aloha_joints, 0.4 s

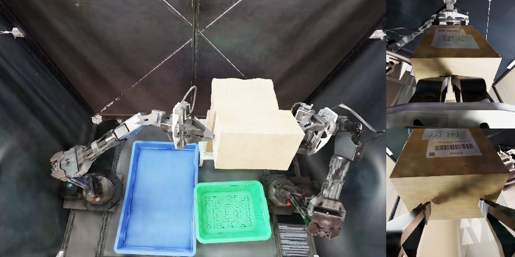R joints -101 -36 3 112 107 61, 58 -275 614, -26 96 12, -41 0 -91, 64. L joints 24 1 -28 -68 40 -57, 68 -48 608, -26 -96 14, 43 2 90, 0. Camera -166 8 1139, 44 -1 -90, 1 -100 2
[0.414, 0.024, -0.495, -1.194, 0.704, -0.998, 0.00, -1.764, -0.631, 0.047, 1.955, 1.867, 1.056, 1.00]

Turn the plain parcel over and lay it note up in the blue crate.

[0.346, 0.011, -0.387, -1.131, 0.751, -0.694, 0.00, -1.745, -0.710, 0.147, 1.894, 1.952, 0.715, 1.00]
